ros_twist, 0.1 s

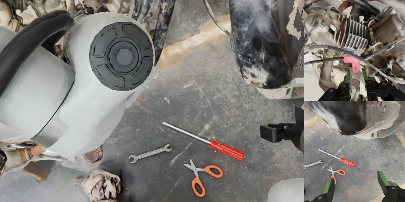R 350 -371 395, 47 -1 -88, -1 -100 1, 88. L 503 61 597, 56 26 -78, -70 66 -28, 26. Camera 138 -37 1183, 36 -4 -93, -11 -99 0

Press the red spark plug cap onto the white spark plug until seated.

right_twist: {linear: {x: 0.000, y: 0.000, z: 0.000}, angular: {x: 0.00, y: 0.00, z: 0.00}}
right_gripper: {position: 0.088}
left_twist: {linear: {x: 0.019, y: 0.016, z: -0.019}, angular: {x: 0.06, y: 0.04, z: 0.09}}
left_gripper: {position: 0.026}
